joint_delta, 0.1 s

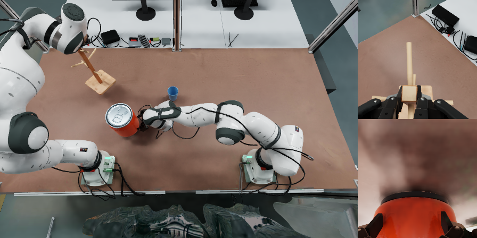R joints 67 60 9 -75 78 169 81, 262 292 48, -6 73 -68, -100 -9 0, 89. L joints -3 -16 -8 -120 34 118 -75, 552 553 462, 35 48 -80, 80 -60 -1, 23. Camera -166 13 1167, 38 -1 -93, -1 -100 1

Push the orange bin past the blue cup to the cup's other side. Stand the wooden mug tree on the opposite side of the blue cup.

R497492502491502499496500 L500500500500500500500477
